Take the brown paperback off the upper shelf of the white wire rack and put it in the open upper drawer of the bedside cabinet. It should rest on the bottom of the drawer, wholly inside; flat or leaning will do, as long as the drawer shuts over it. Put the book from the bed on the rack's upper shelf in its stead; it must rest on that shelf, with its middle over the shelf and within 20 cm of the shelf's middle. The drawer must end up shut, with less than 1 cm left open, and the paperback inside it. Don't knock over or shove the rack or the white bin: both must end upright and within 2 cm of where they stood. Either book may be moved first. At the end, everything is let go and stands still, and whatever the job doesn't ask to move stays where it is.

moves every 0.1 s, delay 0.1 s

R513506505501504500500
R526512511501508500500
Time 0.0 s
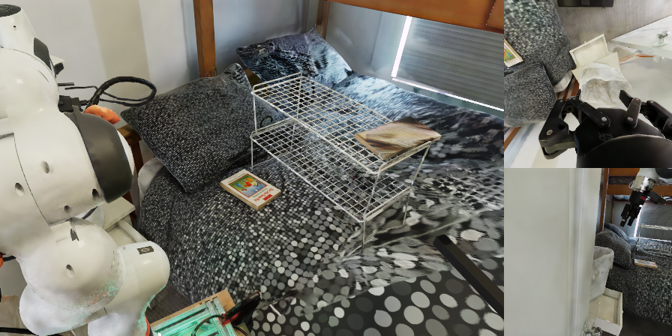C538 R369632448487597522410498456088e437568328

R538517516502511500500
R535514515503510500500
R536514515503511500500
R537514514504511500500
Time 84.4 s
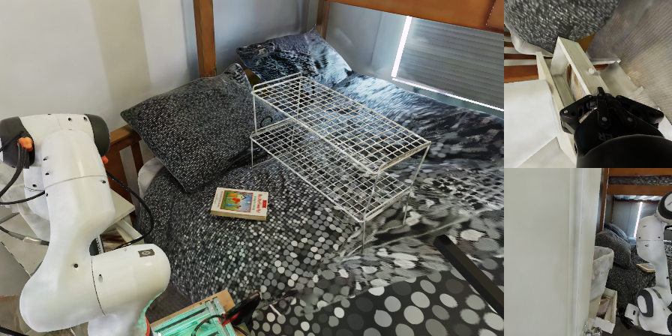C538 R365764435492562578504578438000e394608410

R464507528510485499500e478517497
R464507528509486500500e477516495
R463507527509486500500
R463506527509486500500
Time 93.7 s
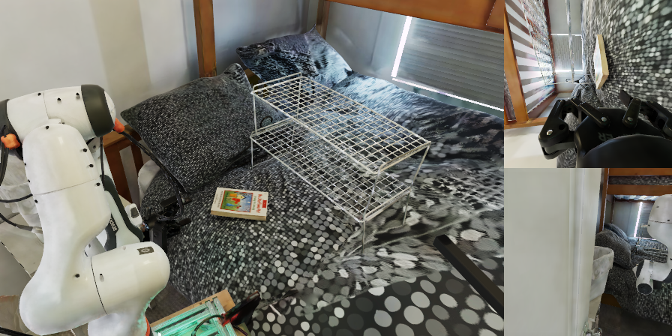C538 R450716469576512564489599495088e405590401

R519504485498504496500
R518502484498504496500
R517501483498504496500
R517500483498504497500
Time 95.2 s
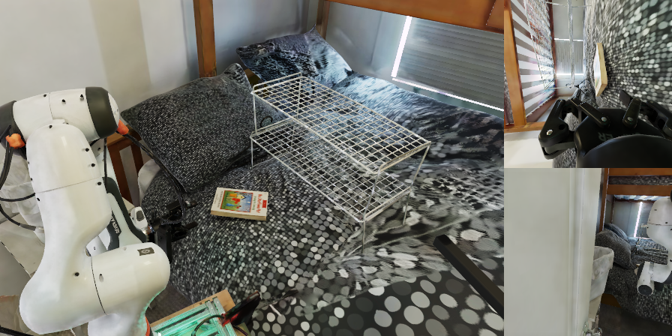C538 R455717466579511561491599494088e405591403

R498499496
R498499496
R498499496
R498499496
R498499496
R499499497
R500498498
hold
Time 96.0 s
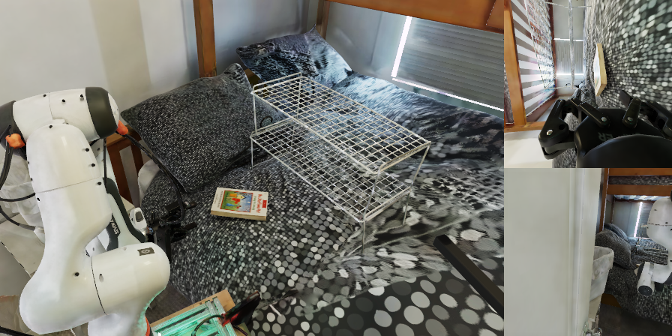C538 R455717465579511561492599494088e406591403

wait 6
R499498500
hold
hold
hold
hold
R508500507
R517502514
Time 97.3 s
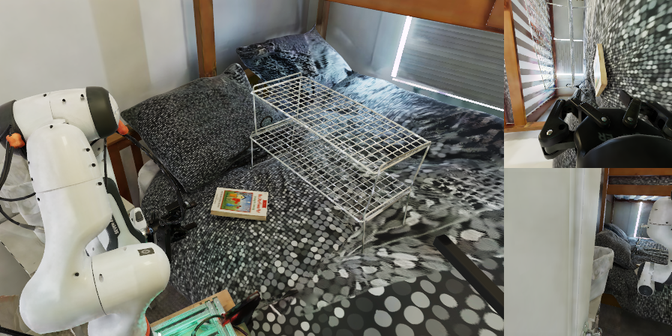C538 R455717465579511561492599494088e406591403

R525503520
R529505527
R528508527
R524511526
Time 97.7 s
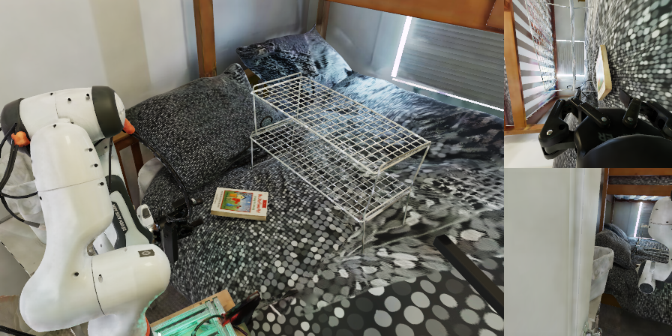C538 R462715469579509560493600495088e409591404

R519513523
R516514522
R514515520
R512515519
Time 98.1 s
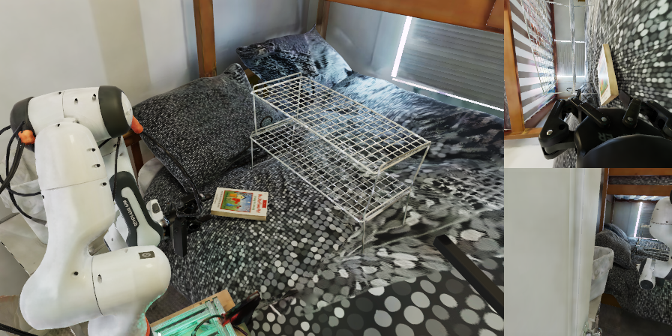C538 R468715473580509560492600495088e412592405

R511515517
R509514515
R510514515
R510513515
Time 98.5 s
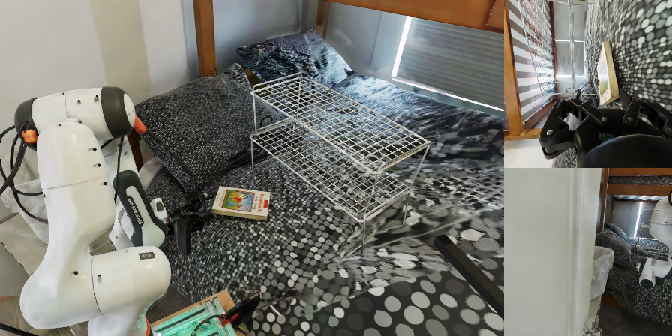C538 R470716475580509560492600495088e413592406

R511513516
R510513515
R508513513
R505512512
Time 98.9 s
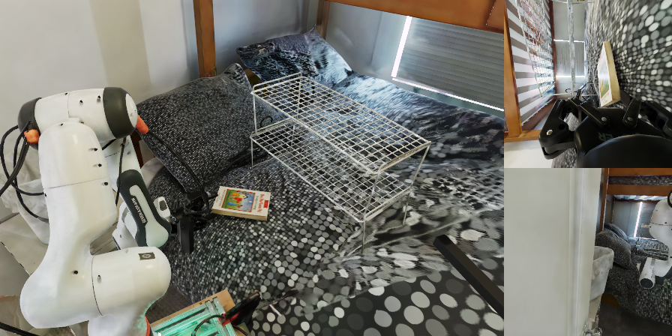C538 R472716476580509560492600495088e414593407

R503512511
R503512510
R503512510
R503512509
R503512509
R503512509
R503512509
R502512509
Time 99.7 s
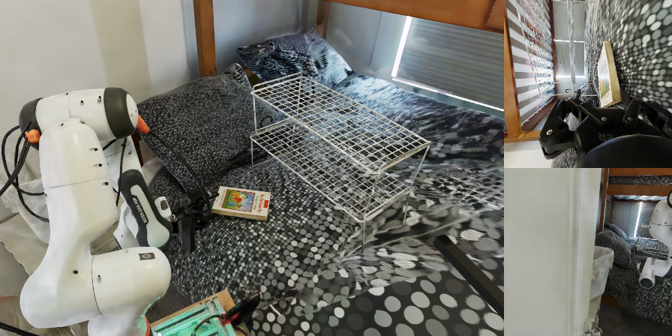C538 R472716477580510560492600494088e414593408

R502510508
R501507506
R499505505
R499504504
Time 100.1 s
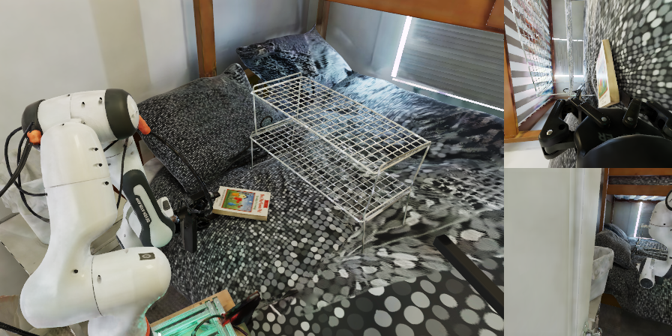C538 R473718478579511560492599493088e414595409

R499503503
R499502502
R499502501
hold
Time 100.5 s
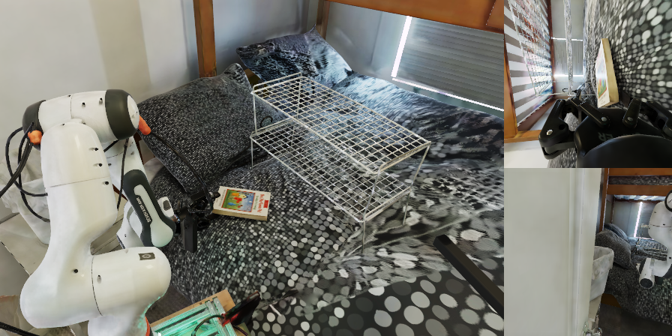C538 R473719479579511560492599493088e414595409

hold
hold
hold
hold
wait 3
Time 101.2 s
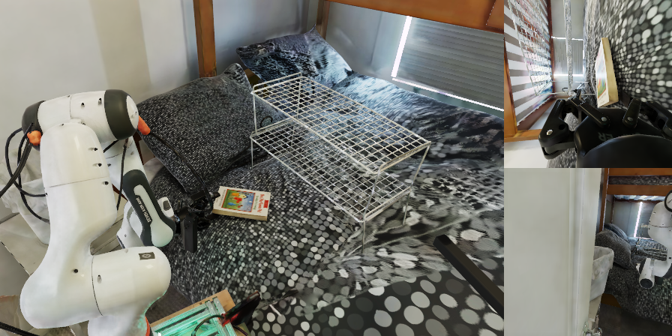C538 R473719479579511561492599493088e413595409

R500500500501500500460
R500500500501500500460
R500500500501500500460
R500500500501500500460
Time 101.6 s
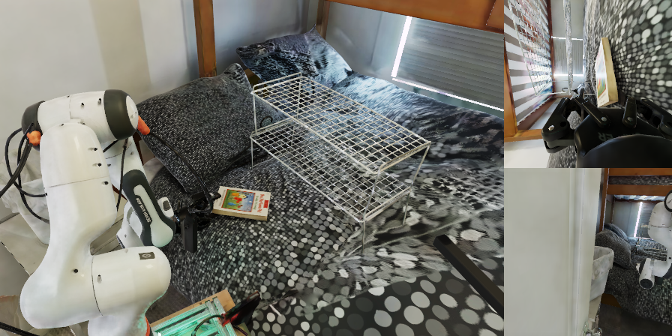C538 R473719479579511561492599493067e413596409

R500499500501500500460
R501499500501500500460
R501498500501500500460
R501497500501500500461
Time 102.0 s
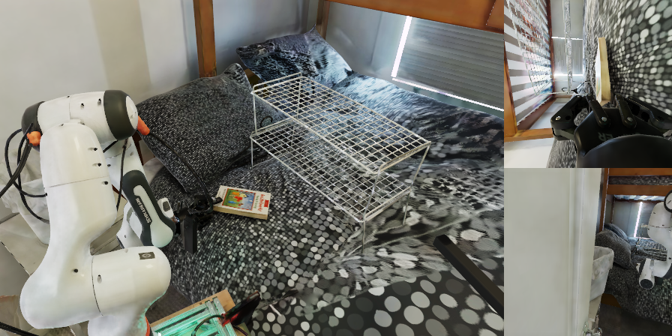C538 R472720479578511561491599493026e413596409

R501497501501500500470
R501496501501500499479
R502494501501500499480
R502493502501500499481
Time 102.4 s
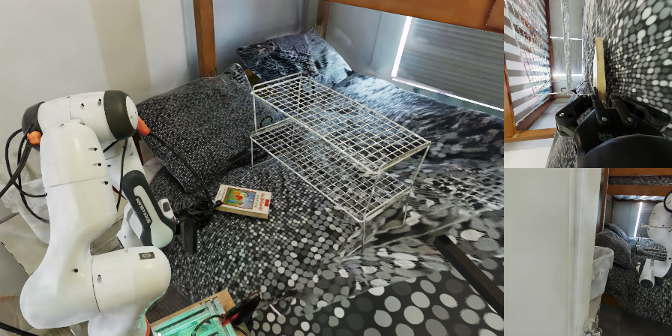C538 R472721478578512561491599492020e413596409

R502493502
R502493502
R502492502
R501492502
R501494502
R501495502
R501497502
R501499502
R501500502
R501501502
